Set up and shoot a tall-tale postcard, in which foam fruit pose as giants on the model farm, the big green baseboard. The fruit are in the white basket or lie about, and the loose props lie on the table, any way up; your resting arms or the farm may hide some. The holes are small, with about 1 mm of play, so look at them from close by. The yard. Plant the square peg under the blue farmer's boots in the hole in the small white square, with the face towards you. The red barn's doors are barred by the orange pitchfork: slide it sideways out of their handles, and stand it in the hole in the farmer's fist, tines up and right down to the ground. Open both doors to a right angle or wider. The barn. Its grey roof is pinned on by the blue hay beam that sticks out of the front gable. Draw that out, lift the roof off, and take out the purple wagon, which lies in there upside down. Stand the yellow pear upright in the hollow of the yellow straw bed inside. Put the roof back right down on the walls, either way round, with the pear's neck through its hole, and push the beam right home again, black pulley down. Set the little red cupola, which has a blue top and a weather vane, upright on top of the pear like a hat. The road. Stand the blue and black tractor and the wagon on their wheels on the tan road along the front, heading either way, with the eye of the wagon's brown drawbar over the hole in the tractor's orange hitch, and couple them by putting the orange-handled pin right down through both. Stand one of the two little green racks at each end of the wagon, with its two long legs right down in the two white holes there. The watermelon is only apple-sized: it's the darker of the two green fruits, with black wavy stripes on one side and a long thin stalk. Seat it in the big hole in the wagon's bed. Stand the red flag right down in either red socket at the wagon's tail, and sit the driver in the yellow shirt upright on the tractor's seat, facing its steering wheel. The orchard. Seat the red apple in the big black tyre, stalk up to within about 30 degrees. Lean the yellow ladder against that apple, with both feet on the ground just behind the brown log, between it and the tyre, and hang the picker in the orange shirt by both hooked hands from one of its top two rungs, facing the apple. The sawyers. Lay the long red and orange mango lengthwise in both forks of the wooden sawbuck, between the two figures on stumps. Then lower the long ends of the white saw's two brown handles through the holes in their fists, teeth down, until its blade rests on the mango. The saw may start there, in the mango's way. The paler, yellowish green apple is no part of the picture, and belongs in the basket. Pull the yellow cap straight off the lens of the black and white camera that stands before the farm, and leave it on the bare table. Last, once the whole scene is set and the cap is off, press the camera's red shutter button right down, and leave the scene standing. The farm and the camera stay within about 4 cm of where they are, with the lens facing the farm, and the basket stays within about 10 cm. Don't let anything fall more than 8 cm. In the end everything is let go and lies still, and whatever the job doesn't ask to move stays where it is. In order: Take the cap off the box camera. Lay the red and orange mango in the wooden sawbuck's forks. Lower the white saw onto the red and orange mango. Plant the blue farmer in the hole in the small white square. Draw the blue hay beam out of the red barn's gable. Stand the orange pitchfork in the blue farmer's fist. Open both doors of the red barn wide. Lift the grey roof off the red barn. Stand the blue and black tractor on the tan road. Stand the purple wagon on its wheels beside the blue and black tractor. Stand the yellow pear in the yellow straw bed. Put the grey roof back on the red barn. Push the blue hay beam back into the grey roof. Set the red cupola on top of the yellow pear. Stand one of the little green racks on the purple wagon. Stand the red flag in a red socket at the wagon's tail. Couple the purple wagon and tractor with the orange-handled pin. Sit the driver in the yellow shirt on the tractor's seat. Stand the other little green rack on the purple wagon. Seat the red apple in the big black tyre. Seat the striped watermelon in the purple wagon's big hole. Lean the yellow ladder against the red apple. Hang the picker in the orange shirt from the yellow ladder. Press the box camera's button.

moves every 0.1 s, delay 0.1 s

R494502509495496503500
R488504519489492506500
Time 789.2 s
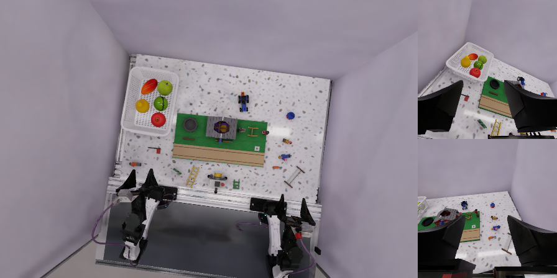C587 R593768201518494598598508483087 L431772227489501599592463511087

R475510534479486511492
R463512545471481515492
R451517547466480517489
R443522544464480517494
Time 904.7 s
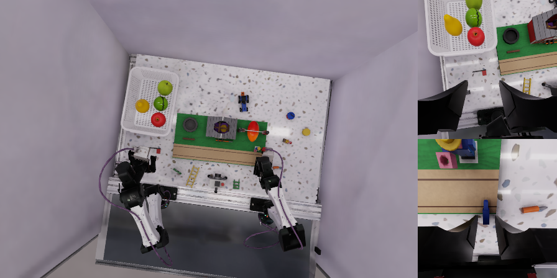C587 R573851225502594535600501491034 L432798243518565574597500476067

R499468493
R500474489
R501481489497500499500
R501483491
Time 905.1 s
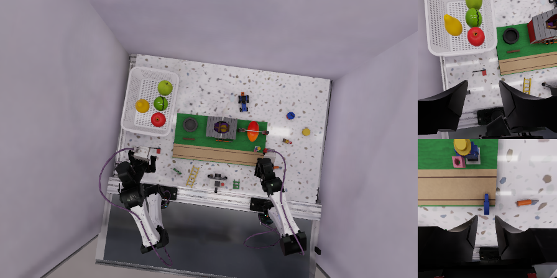C587 R573844223502593536600502490034 L432798243518565574597500476067

R500486496
R499488499
R499490500
R499491501
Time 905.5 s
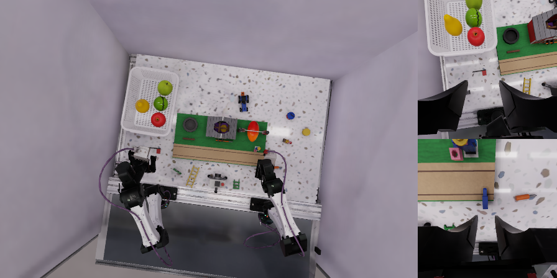C587 R574842221503594533600501490034 L432798243518565574597500476067

R498490502
R498490503
R498491503
R499495502
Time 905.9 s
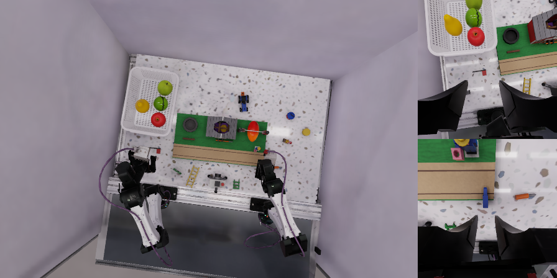C587 R573841222502594534600501491034 L432798243518565574597500476067

hold
hold
hold
hold
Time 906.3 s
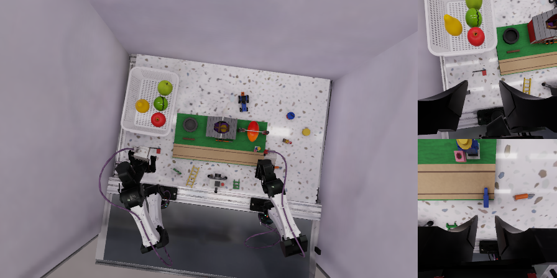C587 R573840222503594534600501490034 L432798243518565574597500476067

hold
R507490504502499503500 L508502509500508503486
R513479508504499505500 L517505518499515507486
R525461512510497508500 L537510531499527514466
R534448514515494510500 L548512541500534520476
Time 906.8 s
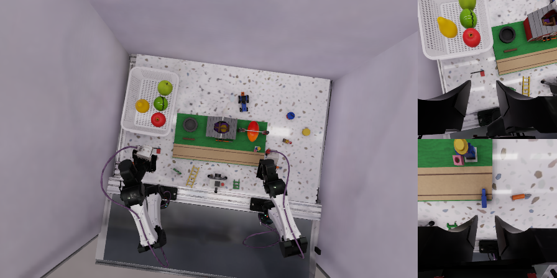C587 R576837223502593537599503488034 L436799245524567570594501467050

R538441508519490507500 L559511542504538523467
R537439502521486504500 L563508541509537523483
R529445496520483499500 L566503534513535521488
R523449493519482496500 L570502527516534519500
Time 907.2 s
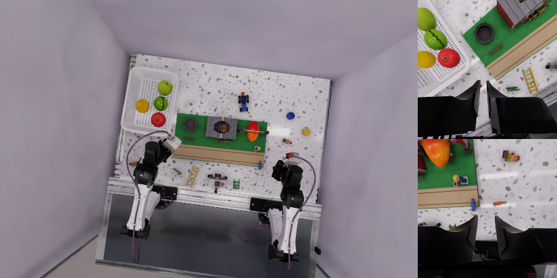C587 R591818227500583556598510485034 L457809254538577551570512429014

R514460493516483495500 L573500518518533517500
R509466494514484494500 L575501512518532515500
R503475496511486495500 L575504503517530514500
R501480497510488495500 L575504497517529512500
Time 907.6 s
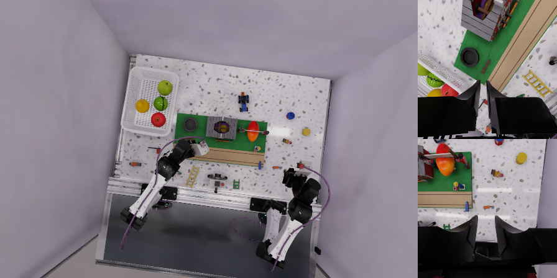C587 R600804224501573568600506493034 L482814256543580541534528410014

R499485499508489497500 L574504489518528511500
R498488501507491498500 L573504483518528509500
R497492503505492499500 L566511490517522506500
R496494504504493499500 L560518500514517504500
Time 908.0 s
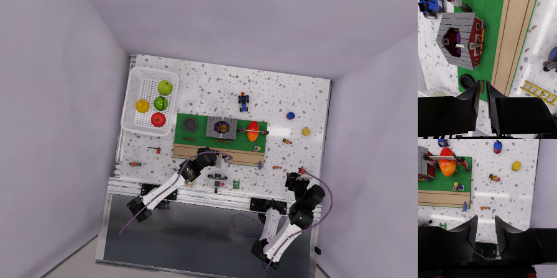C587 R601801223501569572600502497034 L505821248546582534498539408014

R496496504503494500500 L545522516512508501500
R497496505503495500500 L534522525509503499500
R497496505503495500500 L525512526508500496500
R497496505503495500500 L520506524507500495500
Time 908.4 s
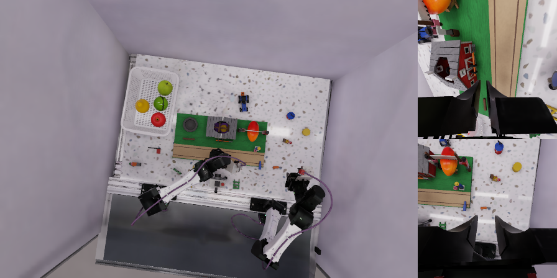C587 R601800223500569573600501499034 L518832248545583532486543411014

R498496505503496500500 L514501520507499495500
R499497504503497500500 L510500517506499497500
R500498503 L506498514505499498500
R501499502 L502498512504499499500
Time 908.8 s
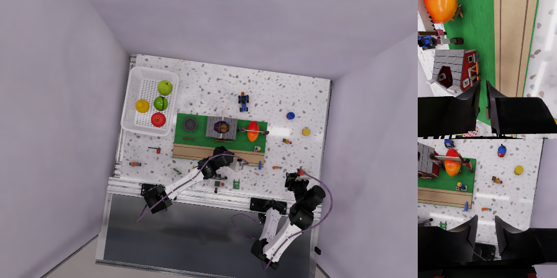C587 R600799223497567574600502503034 L522835251548581534486546412014

R501500502 L500497510503499499500
R502500502 L500495510503499499500
R502501501 L499496509503499500500
L499496509503499500500
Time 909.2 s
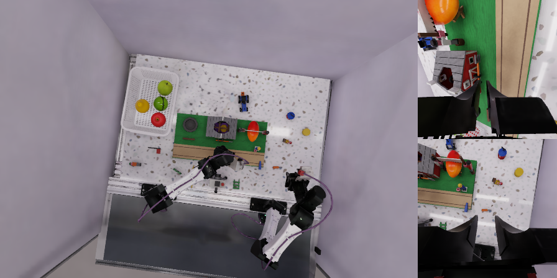C587 R600799224496566575600501504034 L523835252549580535486546412014

L499496508503499500500
R500502500 L500496506
R500502499 L501497504
R500502499 L502498502
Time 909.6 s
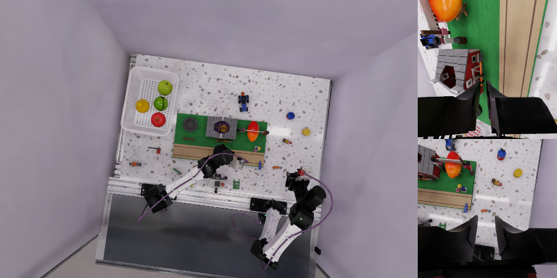C587 R600799224497566575600501504034 L522834253548580537487548413014

R500502499 L502498501
R500502499 L502498500
R500502499 L501498500
R500502499 L501498500
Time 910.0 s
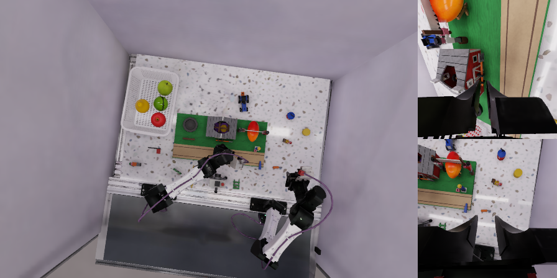C587 R600799224497566575600501504034 L522834254548579537487549414014

R499502499
R499502499
R500502499 L505506504501500500500
R500502499 L509512509503499500500
R499502499 L509512508503499500500
R499502499 L508513508
R500502499 L507510508
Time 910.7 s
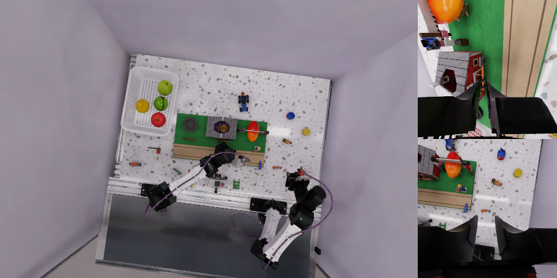C587 R600799224496566575600501504034 L524837256547579539487550414014

L506508508
L506508506
L504507505
L503505505
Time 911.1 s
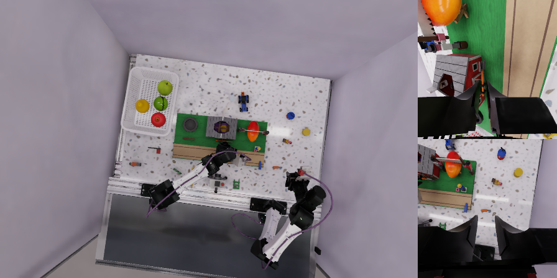C587 R600799224496566575600501504034 L526840257547579540487550415014

L503504505
L503505505
L503505504
L503506504
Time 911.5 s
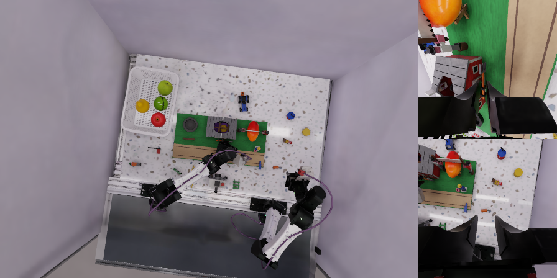C587 R600799224496566575600501504034 L527842258548578540488551415014

L502507504
L503507505
L502505504
L502503503
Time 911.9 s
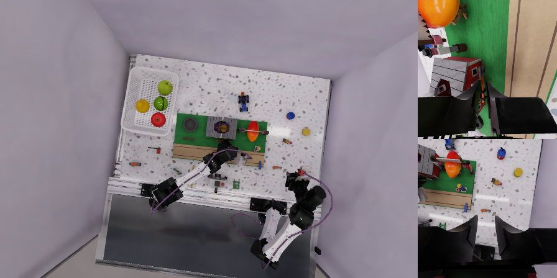C587 R600799224497566575600501503034 L528844259547578540488551415014

L501501502
hold
hold
hold
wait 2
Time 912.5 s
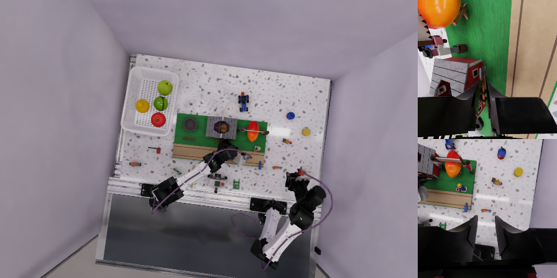C587 R600799224496566575600502503034 L528844260548578540488551415014

hold
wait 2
L500500500500500500487
L500500500500500500487
L500501500500500500493
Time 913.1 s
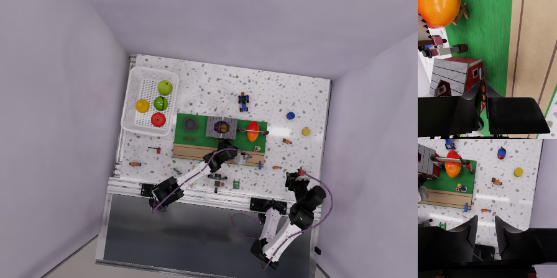C587 R600799224496566575600502503034 L528844260548578541488551415006

L500501500
L500501500
L499500499
L505501499
L511502498
L516502498
L521502498
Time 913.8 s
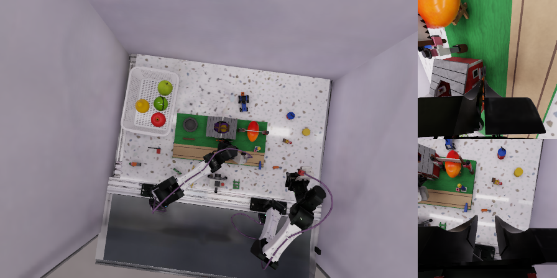C587 R600799224496566575600502503034 L528844260547579540487551415004

L524502498
L524502498
L528502497
L533502497501503496497
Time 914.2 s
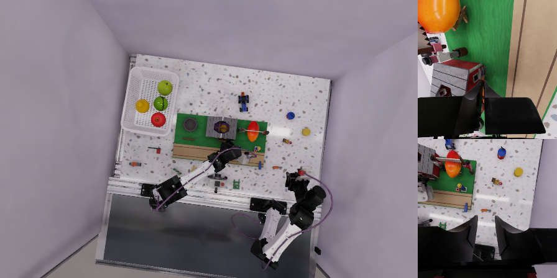C587 R600799224496566575600502503034 L530844260543581541488550414004

L537496493501504494497
L540490490501505492497
L541479485501506490497
L541468480501506489497
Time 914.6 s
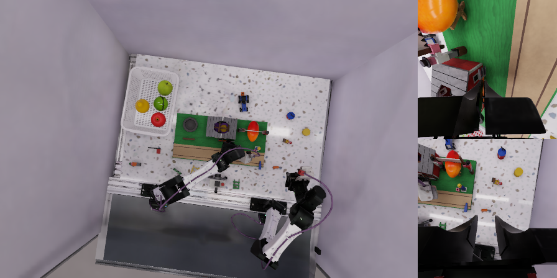C587 R600799224496566575600502503034 L530845260536583543487549414004

L542463478501507488497
L532461479501505490497
L517467486501502493497
L504477490499500497497
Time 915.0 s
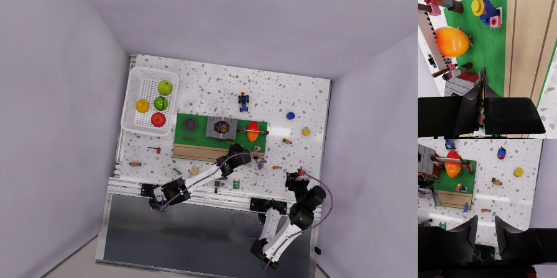C587 R600799224496566575600502503034 L542838256546579541486552416004

L498483490
L498483490
L499484491
L499485491
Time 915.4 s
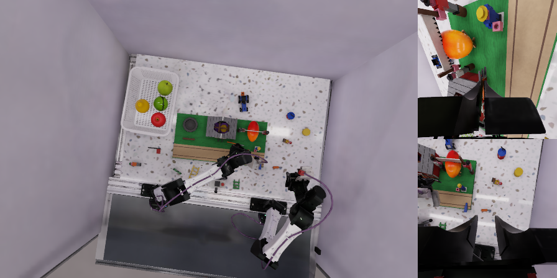C587 R600799224496566575600502503034 L542837256546579541485552416004

L499485491
L500485492
L501488494
L501493497
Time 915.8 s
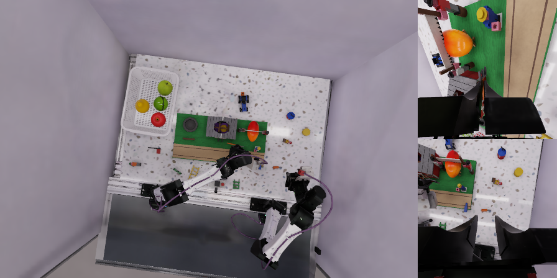C587 R600799224496566575600502503034 L542834254547579540486551415004

hold
L499505500
L499505500
L499505500
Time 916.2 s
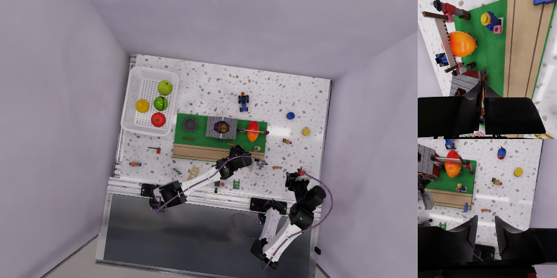C587 R600799224496566575600502503034 L542832253548578540487551415004

L499505501
L499505501
L499505500
L499505500
L499504501
L499504500
R497501512503497500500 L501492503497499494497
R494502524507494501500 L502479506494498487497
R484502545515489502500 L502458510488498475497
R474498562523484503500 L501436515485497465497
R458494571529480506500 L498429517483499456497
R448487572533478508500 L498433513483501451497
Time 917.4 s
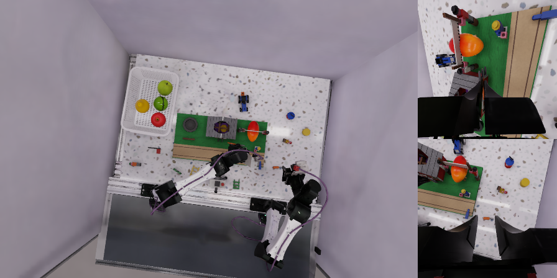C587 R595804233487560579599502515034 L541824257560572534499543410004

R435480562536477511500 L495450504483507450497
R427473552537476513500 L493463497484512451497
R420467535537474516500 L483464487488518452497
R417464521536473518500 L473456478493522452497
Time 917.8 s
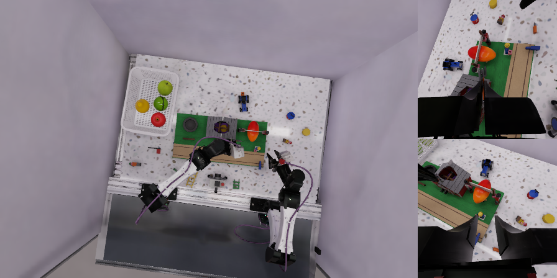C587 R576809249462540583592505540034 L535814261585545525515524404004

R417463501533472520500 L470451470499523458497
R418462487531471521500 L471448466505523464497
R427460474528473521500 L478455468508521473497
R436461466525474521500 L481468469508518481497
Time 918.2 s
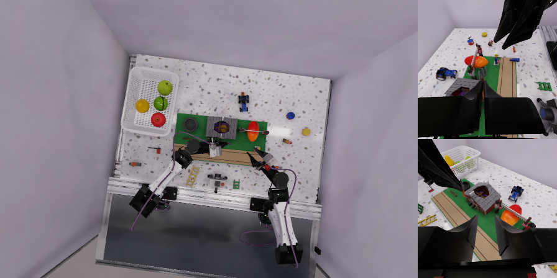C587 R551809249435513575576506565034 L525808256599513511509513401004

R450462468521479518500 L485480476506514488497
R460464473517483515500 L486488482504510492497
R470467487513490511500 L488492487503507494497
R477473497509494508500 L489496489502505496497
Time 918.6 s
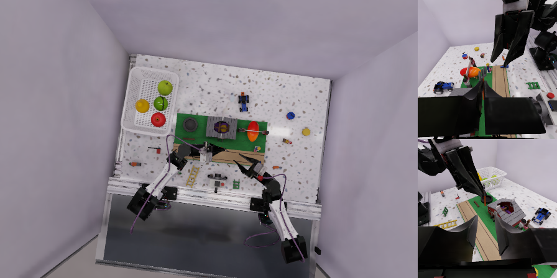C587 R535804240420492559559504581034 L521802249600501498498517401004

R484480503506497506500 L491498492502503497497
R489481507504500505500 L494498495
R493478506505501506500 L495499497
R495475504505501506500 L495500499
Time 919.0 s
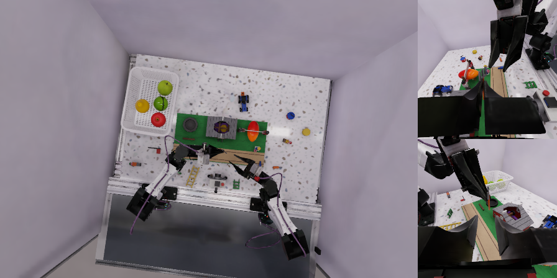C587 R530804240417490555555503583034 L520801247600498495495519402004

R496475504505501505500 L495501499
R496477503505501505500 L495502499
R496477503504500505500 L496502500
R497478503504500505500 L498500500
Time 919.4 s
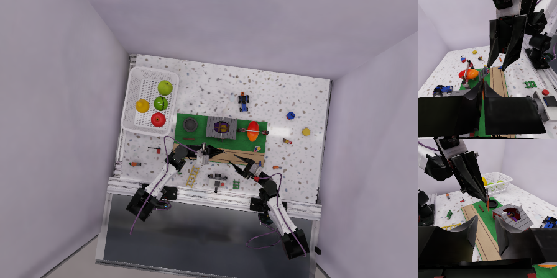C587 R530803240418489555555503583034 L519801247600497495495519402004

R498481503504500504500
R498488502503500503500
R499496500
hold
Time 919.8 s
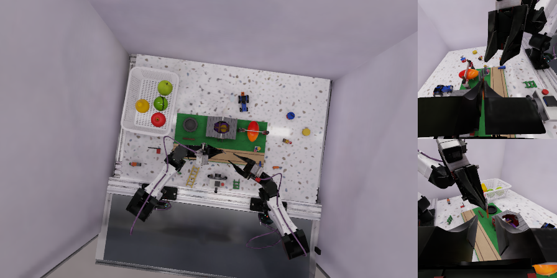C587 R529797241418483555555502583034 L519801247600497495495519402004

hold
hold
hold
R494500504499502495500
R488498508499504490500
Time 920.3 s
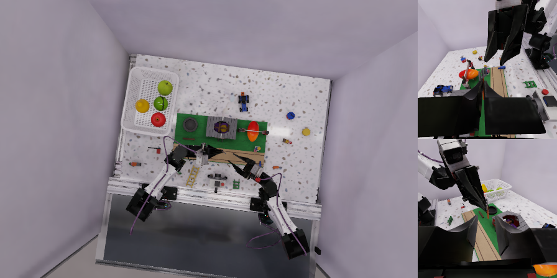C587 R529797241418483555555502583034 L519801247600497495495519402004

R489498508499504491500
R491502510499504492500
R495509511498504494500
R494510510498503495500
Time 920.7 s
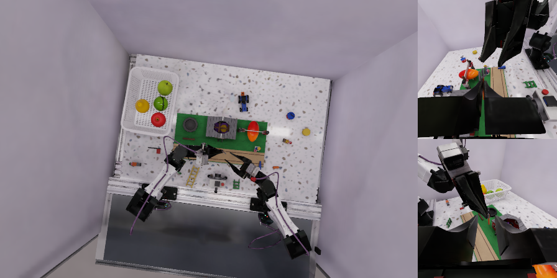C587 R525794243418486556557500582034 L519801247600497495495519402004

R493507510499502496500
R494504508500502496500
R493502508501501497500
R495502506501501497500
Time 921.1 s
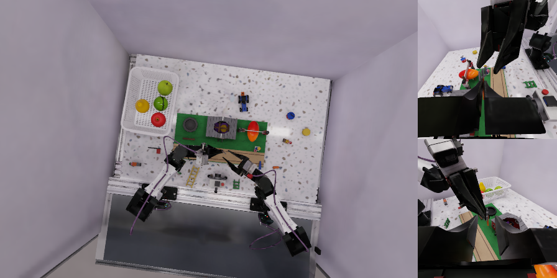C587 R522795245419489557558501582034 L519801247600497495495519402004

R495502506501501497500
R495501506501501497500
R495499504502500498500
R497501503
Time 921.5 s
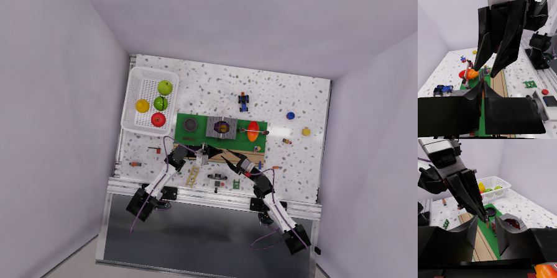C587 R521795247419489558558501581034 L519801247600497495495519402004

R499502502501500497500
R500501501502500498500
R500500501502500498500
R500501501502500498500
hold
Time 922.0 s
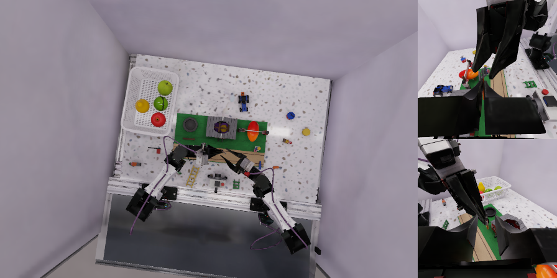C587 R520795247419490558558500581034 L519801247600497495495519402004

R500501500501500498466
R500501500501500499466
R500500500500500499478
hold
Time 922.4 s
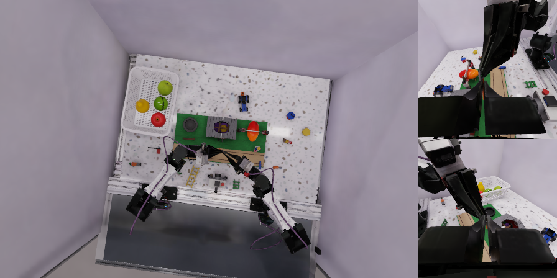C587 R520796247419490558558498581003 L519801247600497495496519402004

hold
hold
hold
hold
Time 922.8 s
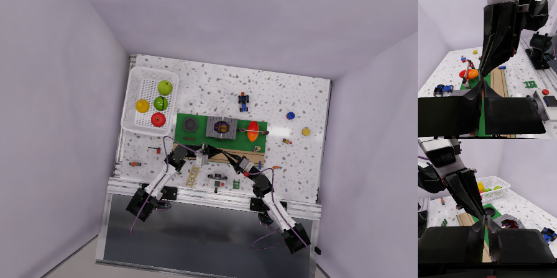C587 R520796247419490558558498581003 L519801247600497495496519402004

hold
hold
L500501499499500500522
L500501499499500500522
L500501499500500500519
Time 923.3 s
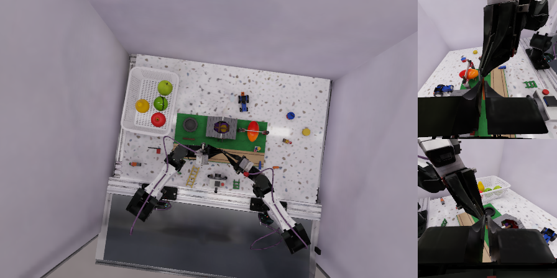C587 R520796247419491558558498581003 L519801247600497495496519402015

hold
R500498499
R500497499
R500498499
R500498499 L490504500499500501500
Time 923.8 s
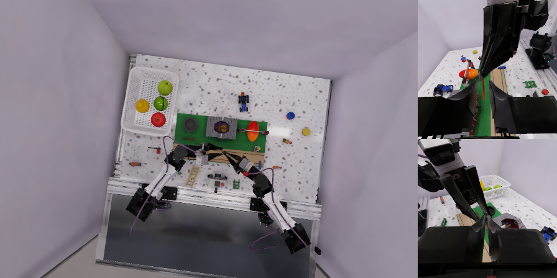C587 R520796247419492558558498581003 L519801247600497495496519402025

L482506501
L481507500
L481502501
L485497500
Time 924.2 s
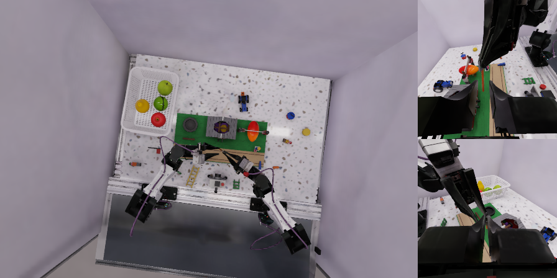C587 R520796247419491558558498581003 L514803248600498496497517402025

L486494500
L489494500
L491498499500501499500
L492500499
